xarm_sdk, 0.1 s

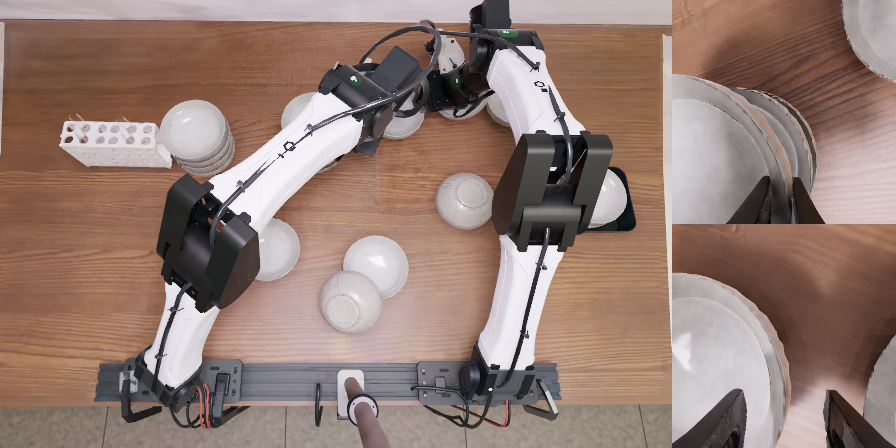R 525 -184 59, 23 38 -90, 31 -90 -30, 38. L 425 -19 124, 42 14 -89, -28 -92 -28, 10. Camera 59 -4 785, 28 -1 -96, 1 -100 1
right.set_servo_cartesian([525.1, -184.3, 59.2, -161.3, -19.0, 13.0])
right.set_gripper_position(332)
left.set_servo_cartesian([425.3, -18.8, 124.0, -162.7, -20.4, -22.8])
left.set_gripper_position(92)

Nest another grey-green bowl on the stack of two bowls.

right.set_servo_cartesian([527.1, -178.4, 50.3, -161.5, -18.9, 12.7])
right.set_gripper_position(335)
left.set_servo_cartesian([423.1, -20.8, 94.7, -162.2, -18.9, -23.5])
left.set_gripper_position(0)
